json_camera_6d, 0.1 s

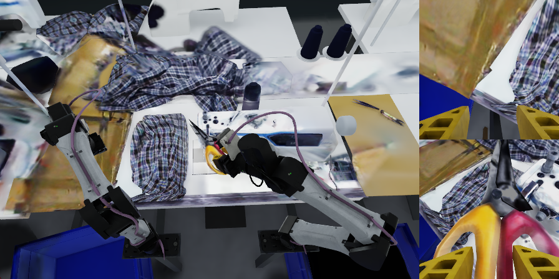R 35 46 772, -62 -18 77, 67 -63 39, 32. L -396 45 837, -15 29 94, 85 -46 28, 40. Camera 976, -2 -55 -84
{"right": {"position": [0.035, 0.046, 0.772], "rotation": [-0.414, -0.755, -0.508, 0.671, -0.630, 0.391], "gripper": 0.032}, "left": {"position": [-0.396, 0.045, 0.837], "rotation": [-0.510, -0.842, 0.173, 0.846, -0.455, 0.277], "gripper": 0.040}}

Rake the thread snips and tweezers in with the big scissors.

{"right": {"position": [0.083, 0.033, 0.765], "rotation": [-0.388, -0.806, -0.448, 0.763, -0.553, 0.334], "gripper": 0.000}, "left": {"position": [-0.396, 0.045, 0.837], "rotation": [-0.510, -0.842, 0.173, 0.846, -0.455, 0.277], "gripper": 0.039}}
